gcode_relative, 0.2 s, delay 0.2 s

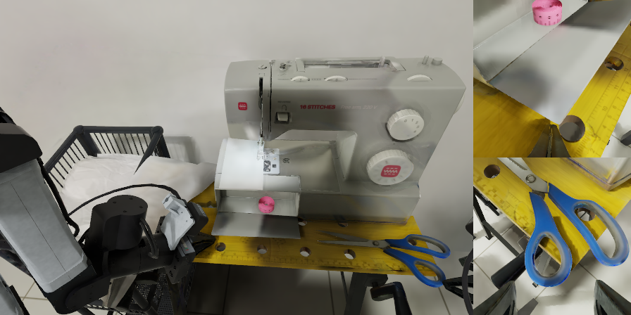R 177 -321 46, 48 47 -74, 69 -72 0, 55. L 229 97 15, 53 -70 -48, -80 -60 0, 0. Camera -63 -16 498, 74 11 -67, 10 -99 -6

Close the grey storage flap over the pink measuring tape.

T1 G91 G1 X0.0 Y0.0 Z0.0 A0.1 B0.1 C-0.1 S56.3
T2 G91 G1 X1.4 Y-1.7 Z9.4 A0.1 B0.2 C0.0 S0.0
